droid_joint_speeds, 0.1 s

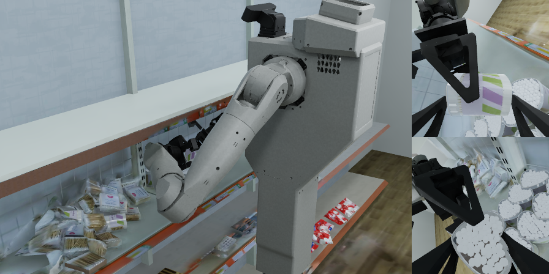R joints -16 -48 45 115 -80 -36 6, 450 -8 173, 23 88 -41, 62 -46 -63, 49. L joints 16 45 -41 -107 -8 -32 44, 445 12 168, -2 -95 -32, -58 27 -77, 88. Camera -678 1473 913, 54 -77 -34, -81 -58 0

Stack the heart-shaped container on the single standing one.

[0.07, -0.20, -0.09, 0.03, 0.01, 0.03, 0.13, 0.51, -0.11, 0.25, 0.11, -0.07, 0.18, -0.07, -0.05, 0.00]
